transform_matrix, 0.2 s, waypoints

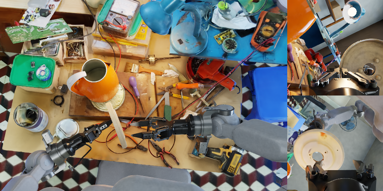R 268 54 325, -22 97 6, -55 -18 82, 78. L 310 139 206, 65 -76 5, -36 -25 90, 4. Camera 108 -4 1302, 27 4 -96, 16 -99 0
right matrix: -0.804 -0.551 -0.223 0.268 -0.149 -0.176 0.973 0.054 -0.576 0.815 0.060 0.325; gripper: 0.078
left matrix: 0.671 -0.360 0.648 0.310 0.600 -0.250 -0.760 0.139 0.436 0.899 0.048 0.206; gripper: 0.004

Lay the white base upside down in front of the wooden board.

right matrix: -0.798 -0.560 -0.221 0.275 -0.158 -0.159 0.975 0.026 -0.581 0.813 0.039 0.322; gripper: 0.079
left matrix: 0.697 -0.343 0.630 0.308 0.547 -0.314 -0.776 0.146 0.464 0.885 -0.031 0.196; gripper: 0.000
